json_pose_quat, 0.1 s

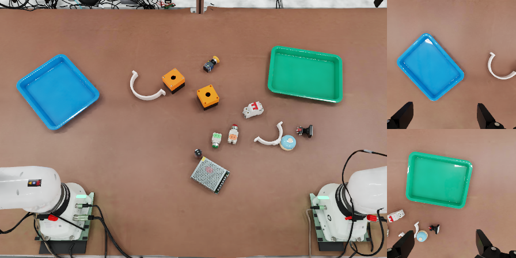R 532 -567 456, -6 2 -100, 0 -100 -2, 89. L 532 513 476, -5 6 -100, 2 -100 -6, 89. Camera -92 23 1037, 36 1 -93, 1 -100 -1
{"right": {"position": [0.532, -0.567, 0.456], "rotation": [0.008, -0.999, 0.000, 0.032], "gripper": 0.089}, "left": {"position": [0.532, 0.513, 0.476], "rotation": [0.028, -0.999, -0.011, 0.026], "gripper": 0.089}}

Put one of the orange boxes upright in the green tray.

{"right": {"position": [0.533, -0.550, 0.449], "rotation": [0.008, -0.999, -0.004, 0.031]}}
